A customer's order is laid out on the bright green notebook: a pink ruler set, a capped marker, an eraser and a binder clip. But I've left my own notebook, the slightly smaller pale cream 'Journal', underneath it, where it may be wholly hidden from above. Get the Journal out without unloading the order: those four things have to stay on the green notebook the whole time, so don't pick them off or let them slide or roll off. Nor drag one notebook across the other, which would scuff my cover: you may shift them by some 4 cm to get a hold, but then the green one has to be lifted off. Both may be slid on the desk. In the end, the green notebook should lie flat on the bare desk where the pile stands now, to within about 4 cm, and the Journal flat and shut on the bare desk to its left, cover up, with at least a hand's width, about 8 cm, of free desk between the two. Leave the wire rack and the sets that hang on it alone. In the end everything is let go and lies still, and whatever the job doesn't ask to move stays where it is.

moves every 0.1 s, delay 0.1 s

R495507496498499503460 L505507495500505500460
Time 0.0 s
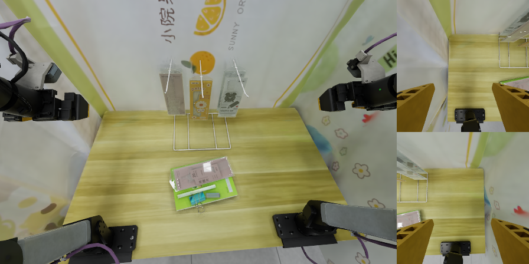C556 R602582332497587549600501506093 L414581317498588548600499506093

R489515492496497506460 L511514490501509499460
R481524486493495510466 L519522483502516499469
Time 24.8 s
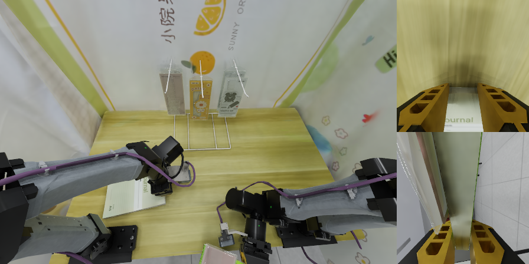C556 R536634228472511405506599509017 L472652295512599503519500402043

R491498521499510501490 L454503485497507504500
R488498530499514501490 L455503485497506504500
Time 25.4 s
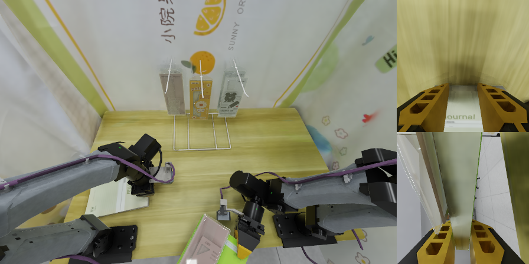C556 R530634242451510413508599507017 L458651294510599503516501401043

R493498537499516501490 L492465488498504493500
R496498524499511501490 L494468491499503493500
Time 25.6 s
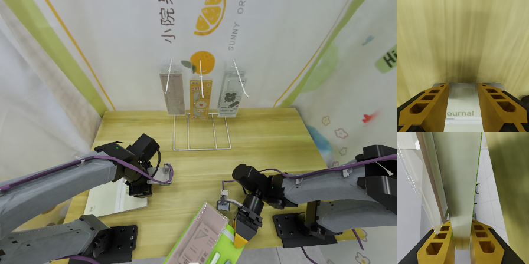C556 R528634248443510418509599506017 L457649293509600502515500401043

R498498521499510501490 L495464492500504489500
R499498521499510501490 L492464488498504486500
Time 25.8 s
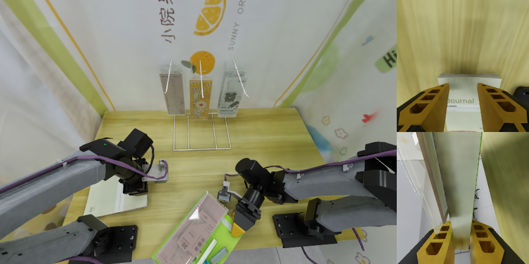C556 R527634253437510423509599506017 L455644294512599504516502401043

R498498523500510500490 L491461488498504485500
R497498529501512501490 L490458488500505482500
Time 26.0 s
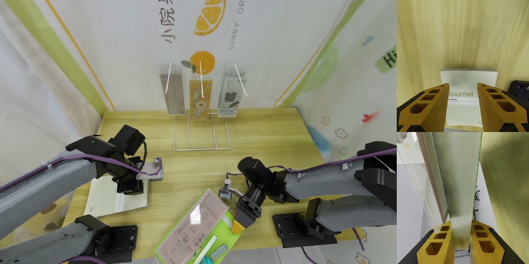C556 R527634255434509426510599504017 L452639294516599504518501402043

R498498530501513501490 L488459485500507481500
R498498527501511501490 L489465484499507482500
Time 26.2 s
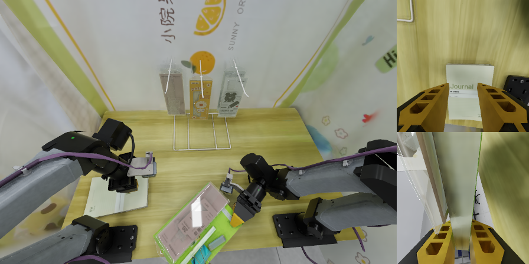C556 R527634260429509430510599503017 L449633294522597506519502402043

R499498530501513501490 L499476484499509486500
R501499533501514501490 L508486486499510489500
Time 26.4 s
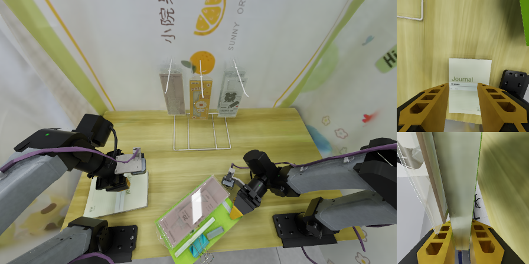C556 R527634265424509435510599502017 L445629293527596506520500402043

R503501539502517501490 L511492488500508491500
R506503540501518500490 L509493491501505493500
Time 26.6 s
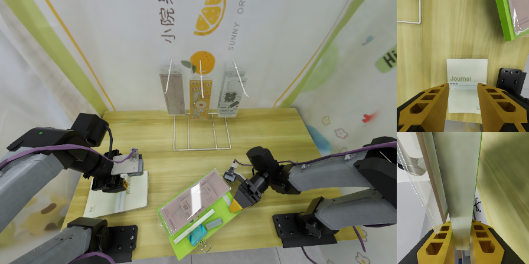C556 R527634270420509441510600502017 L445628292530595504517499401043

R507507536501516499490 L509493494501504493500
R508512532500515498490 L508493494501503494500
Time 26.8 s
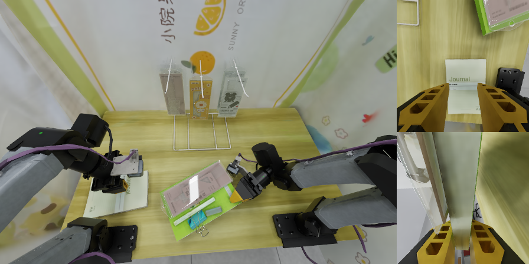C556 R528633277414509450509600502017 L446627291531595503515498401043

R507517526500513498490 L507494495501502495500
R506520522501511498490 L504495497501501496500
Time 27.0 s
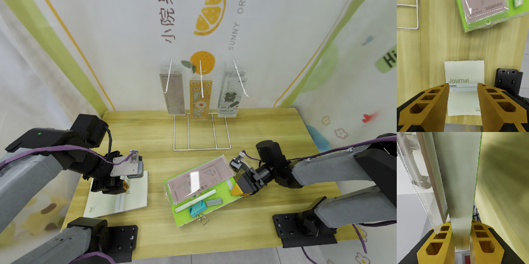C556 R530635282411509456509600500017 L447627291533594503513498401043

R503516515502508498490 L502497499
R502515512502506498490
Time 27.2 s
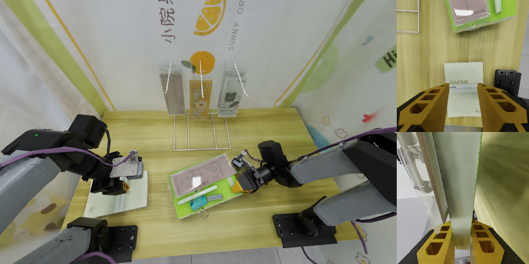C556 R531637284409509460510599499017 L447626290535594503512498401043

R501515510503505498490
R502518509502505497490
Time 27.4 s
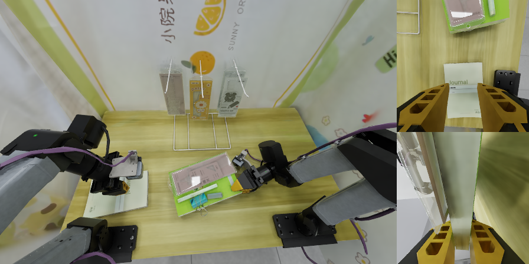C556 R531638285408509461510600499017 L448626290536593503512498401043

R501515508503505497490
R500514507504504498490
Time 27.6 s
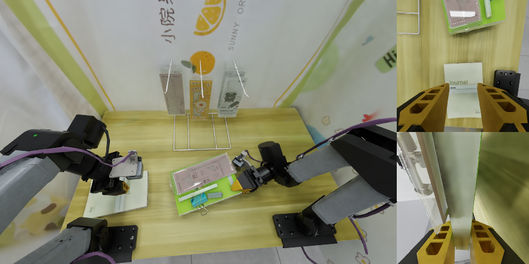C556 R532640286408509462511599497017 L448626290536593503512498401043

R499515507504504498490
R500517506504504497490
